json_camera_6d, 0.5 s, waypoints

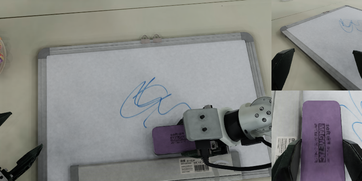R 91 89 644, -67 29 68, -10 -95 31, 49. L -202 75 614, 67 -60 44, 73 62 -27, 82. Camera 672, 0 -32 -95
{"right": {"position": [0.091, 0.089, 0.644], "rotation": [-0.732, -0.144, -0.666, -0.096, -0.946, 0.311], "gripper": 0.049}, "left": {"position": [-0.202, 0.075, 0.614], "rotation": [0.109, -0.506, -0.856, 0.734, 0.622, -0.274], "gripper": 0.082}}

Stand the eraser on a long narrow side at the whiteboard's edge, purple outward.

{"right": {"position": [0.055, 0.080, 0.604], "rotation": [-0.719, -0.368, -0.589, 0.016, -0.857, 0.516], "gripper": 0.005}, "left": {"position": [-0.175, 0.068, 0.591], "rotation": [0.356, -0.168, -0.919, 0.426, 0.905, -0.001], "gripper": 0.075}}
